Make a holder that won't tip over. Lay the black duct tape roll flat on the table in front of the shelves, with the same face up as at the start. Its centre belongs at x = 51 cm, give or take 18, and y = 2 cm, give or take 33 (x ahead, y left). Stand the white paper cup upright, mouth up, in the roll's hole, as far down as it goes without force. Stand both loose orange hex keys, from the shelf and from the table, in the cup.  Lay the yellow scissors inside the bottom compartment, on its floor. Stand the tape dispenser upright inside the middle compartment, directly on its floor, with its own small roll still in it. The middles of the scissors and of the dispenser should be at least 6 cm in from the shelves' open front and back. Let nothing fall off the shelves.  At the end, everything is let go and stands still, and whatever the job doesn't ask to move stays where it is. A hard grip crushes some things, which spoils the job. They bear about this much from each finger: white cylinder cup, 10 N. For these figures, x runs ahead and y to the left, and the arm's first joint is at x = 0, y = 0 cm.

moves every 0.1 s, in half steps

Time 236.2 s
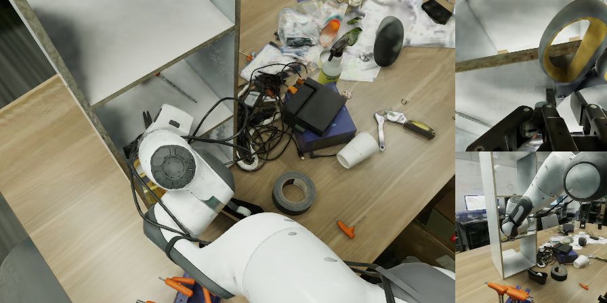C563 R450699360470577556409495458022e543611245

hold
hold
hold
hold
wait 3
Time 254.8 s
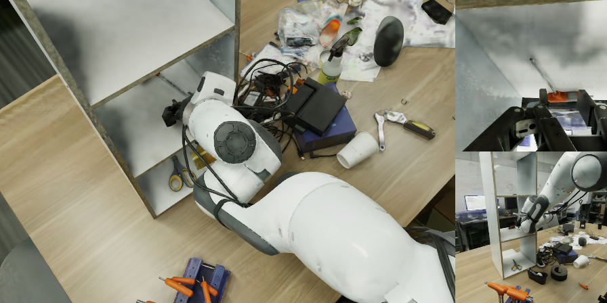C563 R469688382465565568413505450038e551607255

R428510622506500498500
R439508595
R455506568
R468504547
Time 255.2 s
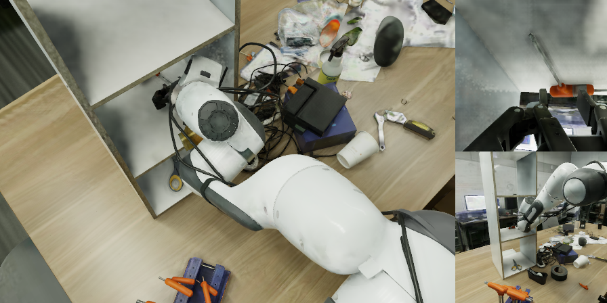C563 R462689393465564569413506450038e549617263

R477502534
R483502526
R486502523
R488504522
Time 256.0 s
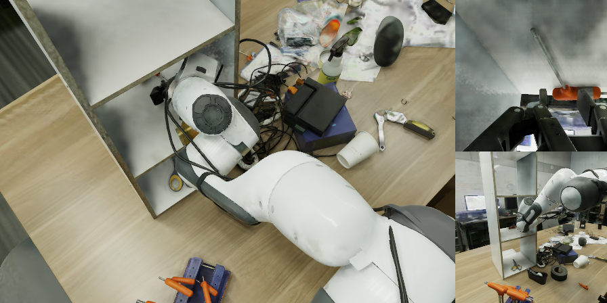C563 R461691397466564569413507451038e548621266

R492486500
R497492497
hold
R503502497
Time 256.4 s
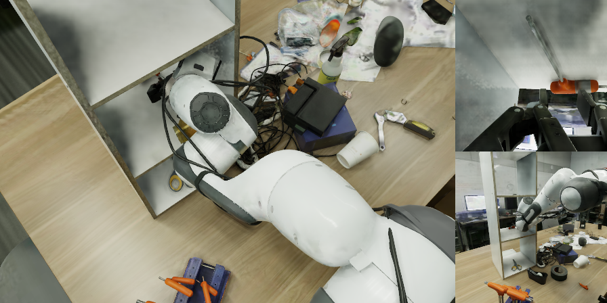C563 R460689397466564569413507450038e548621266

R503502497
R503502497
R503502497
R503502497
R503502497
R503502497
R503502497
R503500497
R501500498
hold
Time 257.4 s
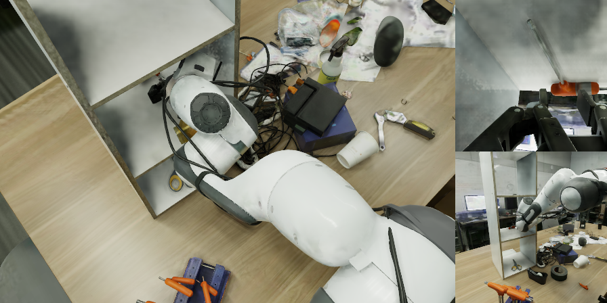C563 R460690397466564569413507450038e548622266

R501498498
R499496498
R491504513
R483512528
R474522539
R469532551502498499500
R471540550
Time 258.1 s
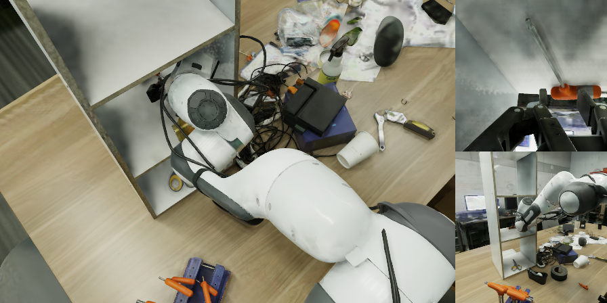C563 R458693399466565568414507450038e547625268

R474544545
R479538535
R481530527
R483516520
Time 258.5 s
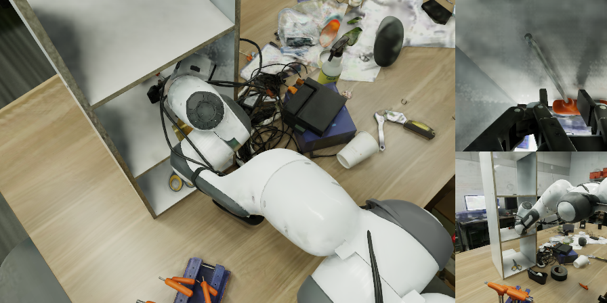C563 R457698402466565568414508450038e547631271

R484506515
R488500514501500502471
R489500514501500502471
R491502513501500502475
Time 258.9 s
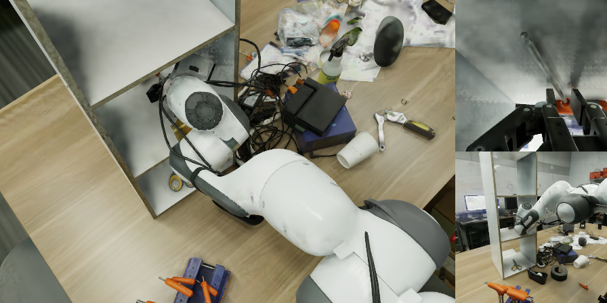C563 R457698403466564568414508450019e546633272

R491502513501500502485
R491504513501500502495
R493502511
R495500506
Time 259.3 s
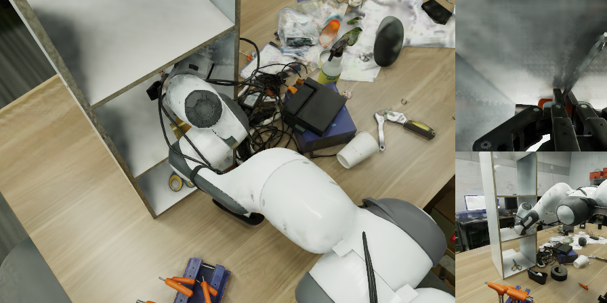C563 R456699404465564569414507450009e547635273

hold
hold
hold
hold
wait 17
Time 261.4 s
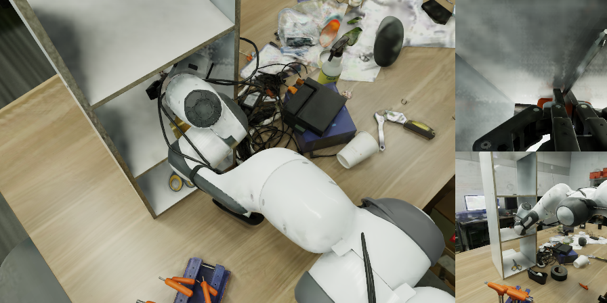C563 R455699405465564569414507450009e546635273

hold
hold
R499500498500500500491
R500500500500500500491
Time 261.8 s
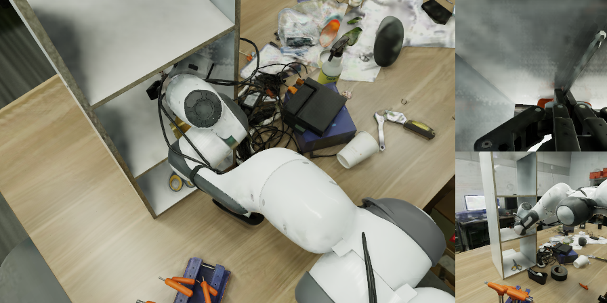C563 R456699404465564569414507450005e547635273

R498500501500500500494
R498500501500500500495
R498500501500500500495
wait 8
R507478489
R513456475
R532450438
R554452407
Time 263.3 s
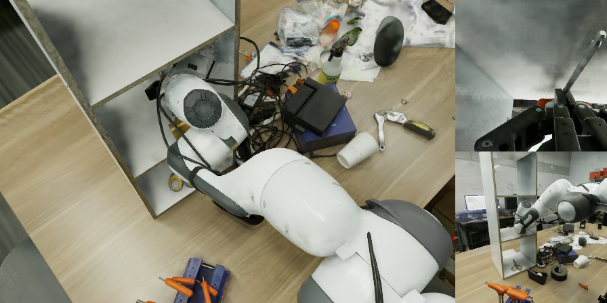C563 R456695401465564568414507449005e546629269

R574462371502502499495
R592474347
R604480329499506502495
R611484319497506503495
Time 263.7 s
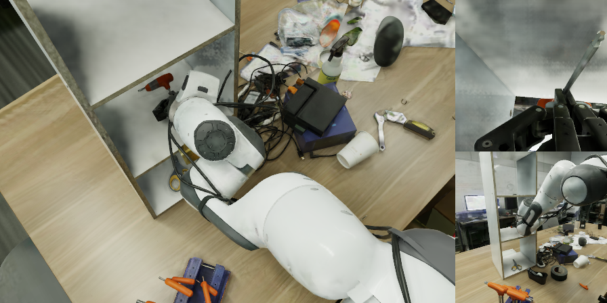C563 R464691382467564570414511450005e546613253

R610484317495506506495
R608484317496504507495
R605486327496506507495
R601490336496506507495
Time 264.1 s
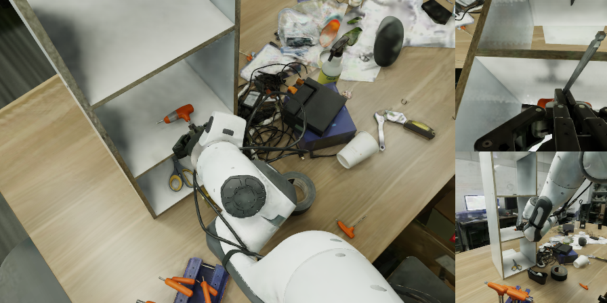C563 R479690358470565570413511452005e549600232

R605504350497510509495
R611518361497514509495
R622540384498522509495
R630554405500530506495
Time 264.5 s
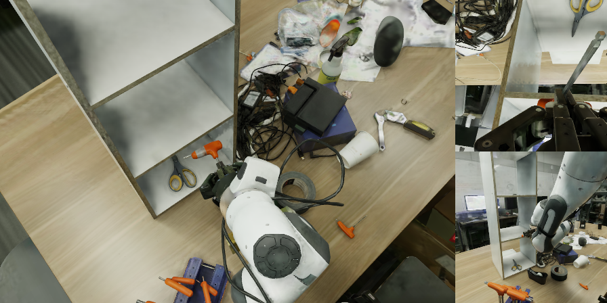C563 R496696337476568569409509460005e554595214

R634566431502536506495
R635570456506540505495
R631570471510542505495
R629570476512542505495
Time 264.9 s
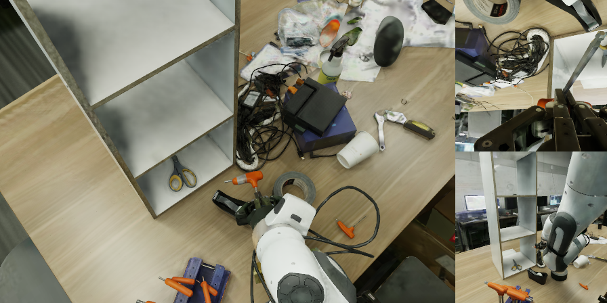C563 R518711326491572569403508479005e551599204

R624574476511542503495
R622578476511542503495
R620580477509542503495
R621584481510542505495
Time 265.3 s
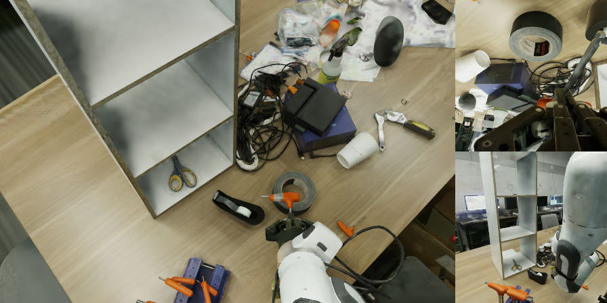C563 R538726318509573568401510502005e544607199

R620590483510542505495
R617596486508540506495
R605608489508540506495
R596618492508540506495
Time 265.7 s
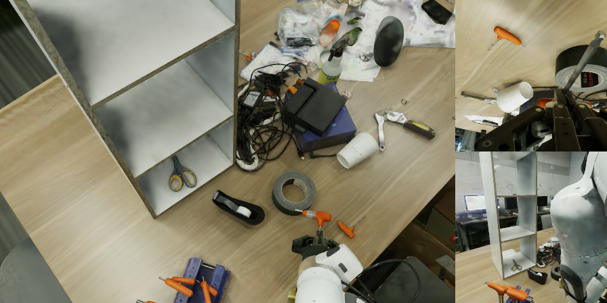C563 R558743312524573563404511524005e535617202

R571624502508536506495
R547626509508530506495
R519608521509522508495
R500590527509516508495
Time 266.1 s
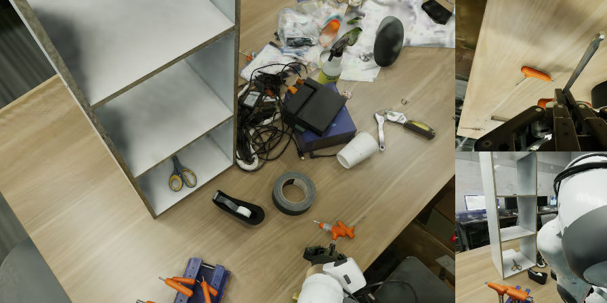C563 R568760308534574558409512539005e527630208

R490556530511508507495
R483530528509504508495
R484514524509502508495
R485506519506500507495
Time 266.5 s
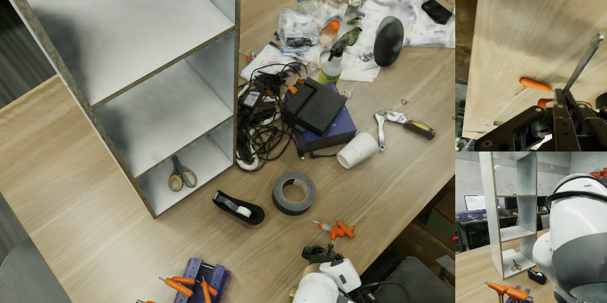C563 R569765310536573558410511541005e525637210

R485504519506500507495
R486504517506500507495
R488502516506500507495
R493502512506500505495
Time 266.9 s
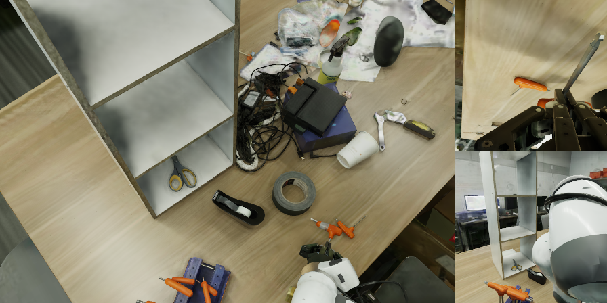C563 R567766311534573560410508542005e525638211

R498502507
hold
hold
hold
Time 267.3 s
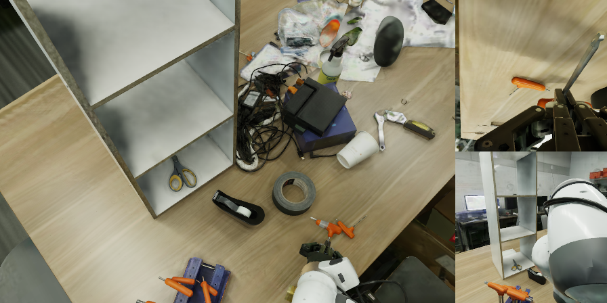C563 R567766312534572560409507542005e524639212

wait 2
R500514500
R499532498
R500542500
R501548504
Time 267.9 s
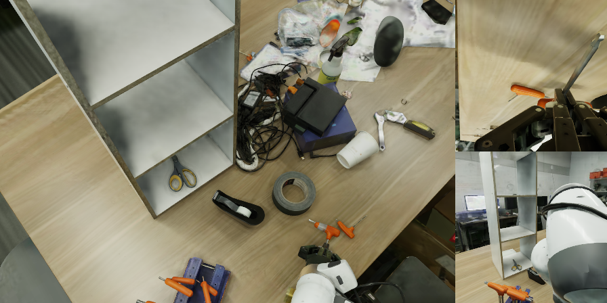C563 R566770311533573560409507542005e523641212

R502540508
R503532510
R500500500
R500500500
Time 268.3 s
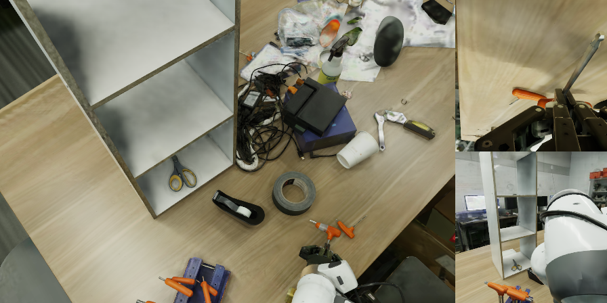C563 R567771311534572560410507542005e523643213

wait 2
R499500496
R497494497498502501495
R498490499498506501495
R496488499498508499495
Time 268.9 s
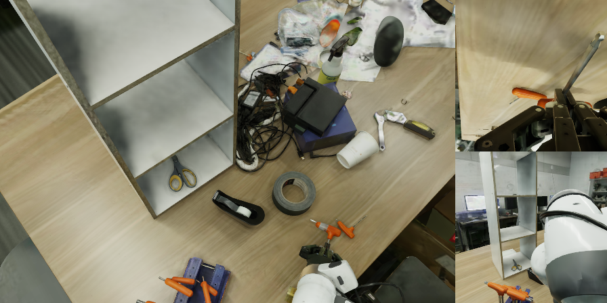C563 R568771312534572561410506543005e523643213

R493488498496510499495
R491490497496510499495
R488492495494512500495
R488492495494512500495
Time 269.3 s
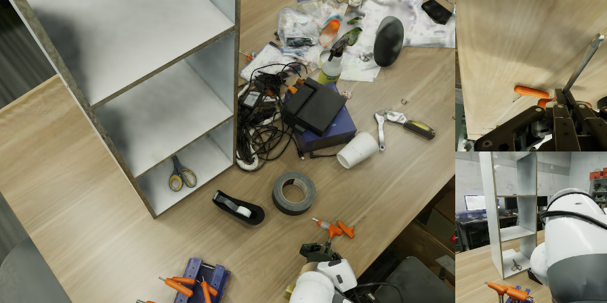C563 R568770312536572560411507546005e523643211

R488494493494512500495
R485494492494512502495
R485496492494512502495
R485496492494514502495
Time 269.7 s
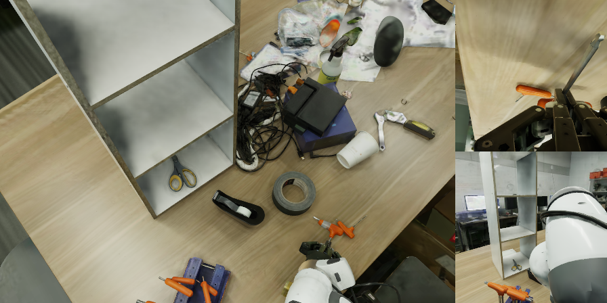C563 R568769313539572558413507550005e523643210

R483498491494514502495
R481498491494514502495
R479498492494512502495
R479500492492512502495
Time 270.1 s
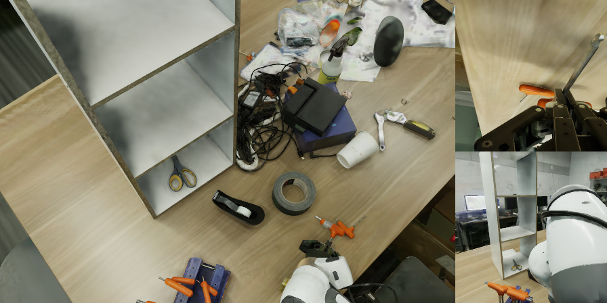C563 R568769313541572555416507554005e524643208

R477502492492512502495
R481500493494514502495
R490494495496514501495
R494492495496514499495
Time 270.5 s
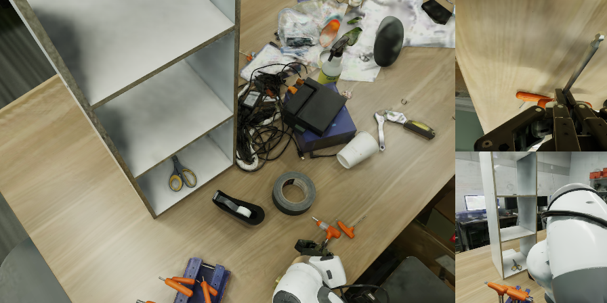C563 R566770312543574552419506558005e524642207

R497492497496514499495
R498492499496516499495
R496494499496518499495
R496498499496522499495
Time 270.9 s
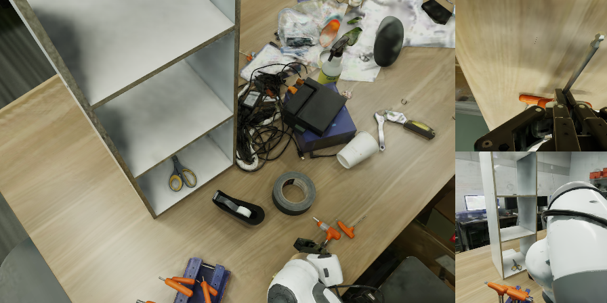C563 R565771312545575548423507563005e524642206

R494502500496522499495
R494506502498518499495
R497510505499512498495
R501514504501508496495
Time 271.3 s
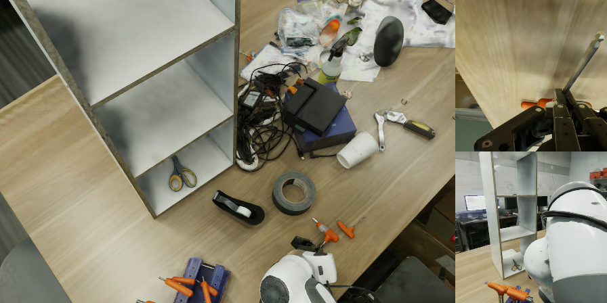C563 R564773311548576544427506568005e524643206

R506516505501506496495
R507512502499504496495
R506508500
R504504499
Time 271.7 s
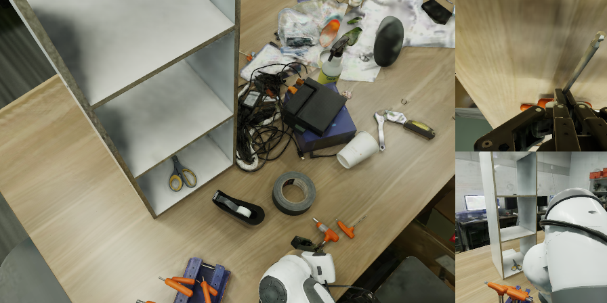C563 R564774312548576544428506569005e523645206

hold
hold
hold
hold
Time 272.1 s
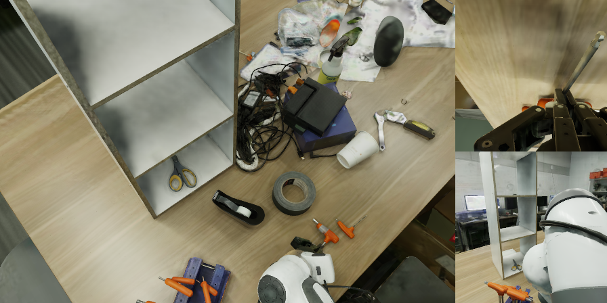C563 R564775311549576543428507569005e523645206

R503496503499502498527
R503496503499500498527
R501496504501500498525
R501498502499500498515
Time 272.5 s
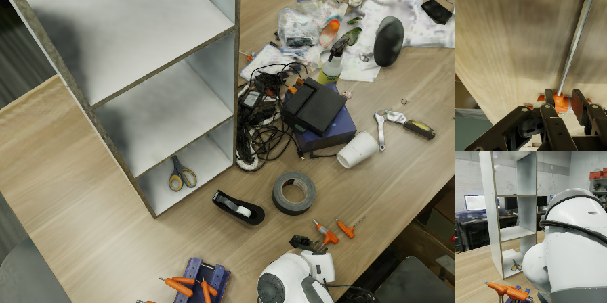C563 R564775312550576542429508570029e523646206

R500498500499498498505
hold
hold
hold
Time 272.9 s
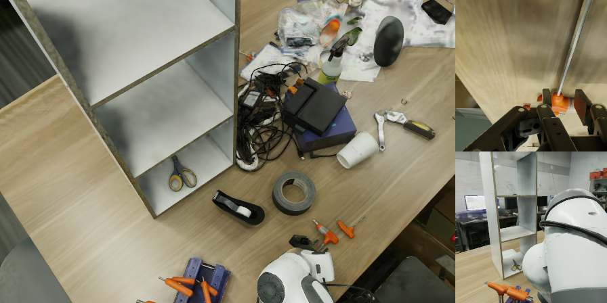C563 R564775312550576542429508570032e523646206

hold
hold
hold
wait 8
R491474498499496502500
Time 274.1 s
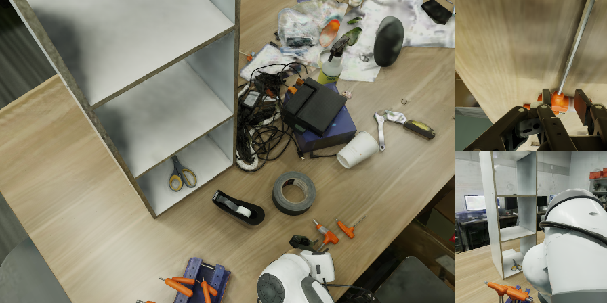C563 R565774312550575542429508569032e524645205

R483448499494492502500
R463420503483476505540
R446402501469462507540
R441408499464458511540
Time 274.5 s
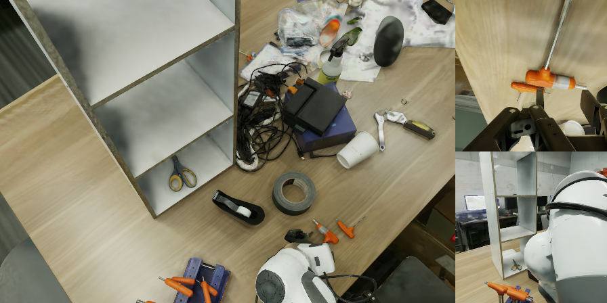C563 R560764315547576545421513559050e526637205

R445418498462458513540
R445430498463454515533
R442438503465450517523
R434440511466442519514
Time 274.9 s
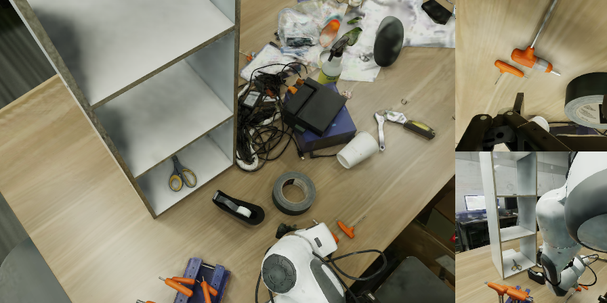C563 R553754317535584542409519536086e533618213

R425440516465434521500
R420444520467428522500
R415448523469424524500
R415456521476426524500
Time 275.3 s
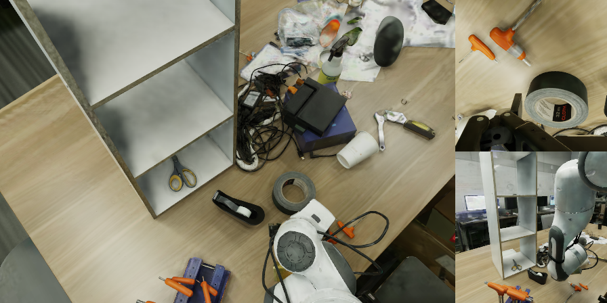C563 R544748320517591537402519499088e545603229

R417462523482430524500
R421466523488436524500
R427472528494440523500
R433476533498444521500
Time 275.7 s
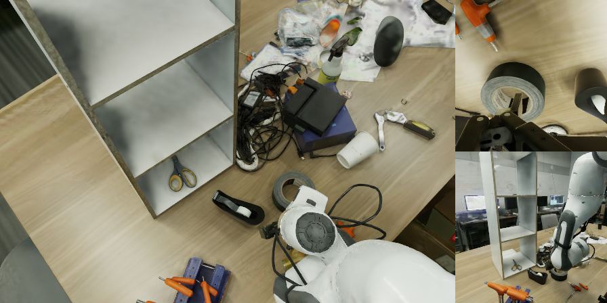C563 R534747322497595531406508467088e560596246

R437480535501446518500
R436486538505444517500
R435492540508442519500
R430504544511436522500
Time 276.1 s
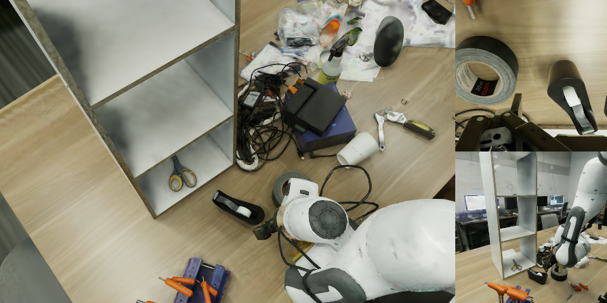C563 R526746324482594527420502440088e572596259

R425516549513432523500
R426528551516436525500
R426534551518440524500
R432532545515454523500
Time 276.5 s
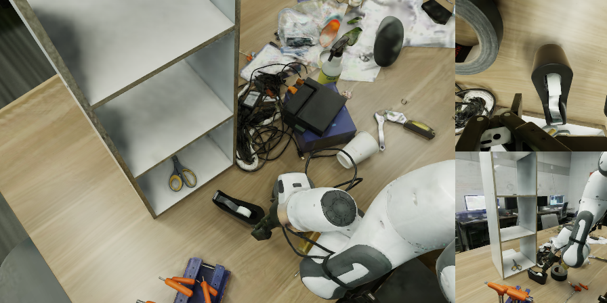C563 R519750328466591524443500418088e581602273

R439524539514464519500
R451510533511478516500
R463500530508488512500
R470492526507494510500
